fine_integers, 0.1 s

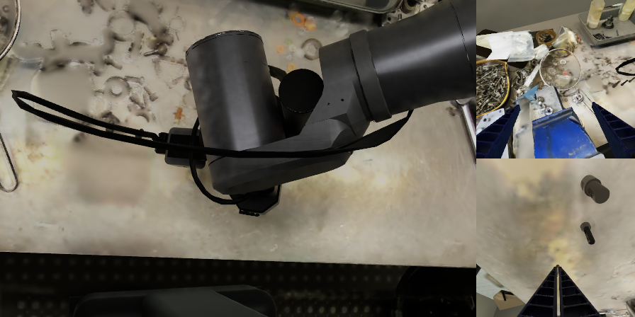R 224 -31 15, -7 -32 -95, 98 -19 0, 5. L 242 422 228, 76 -30 -58, -38 -93 -2, 103. Camera 156 199 716, 11 -26 -96, -3 -97 26
22351,-3068,1531,22444,18500,-3791,516,24176,42245,22799,26086,-5223,13507,10340

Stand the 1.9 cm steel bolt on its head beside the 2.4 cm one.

22699,-3188,3197,23267,19214,-2324,0,24176,42246,22799,26086,-5223,13507,10340
